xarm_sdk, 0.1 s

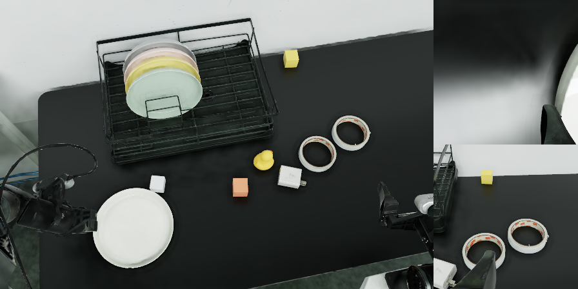R 169 -321 236, 91 -11 -40, -12 -99 1, 100. L 284 314 44, -6 -37 -93, -12 -92 38, 24. Camera 21 78 934, 40 -9 -91, -23 -97 0
right.set_servo_cartesian([168.6, -320.9, 235.6, 178.5, -66.7, -5.4])
right.set_gripper_position(850)
left.set_servo_cartesian([283.8, 314.1, 44.0, 157.9, 0.5, -7.4])
left.set_gripper_position(203)

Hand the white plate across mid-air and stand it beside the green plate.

left.set_servo_cartesian([281.0, 310.0, 32.0, 158.7, 0.4, -8.3])
left.set_gripper_position(201)
